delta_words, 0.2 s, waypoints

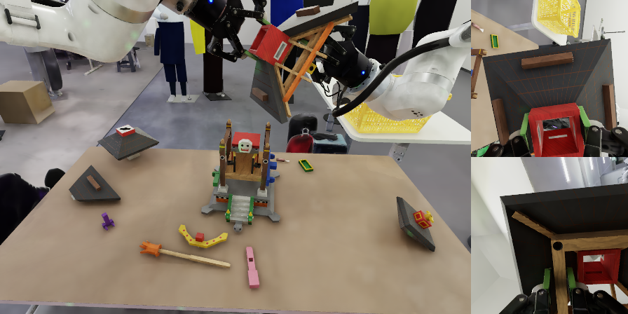R 153 100 593, -85 -51 -10, -48 84 -25, 23. L 56 112 577, 78 53 33, 47 -85 24, 61. Camera 577, 1 57 82, 100 -2 0

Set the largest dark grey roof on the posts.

R right 2 down 1 tipaway 0 open 7 L up 2 tipaway 0 close 40
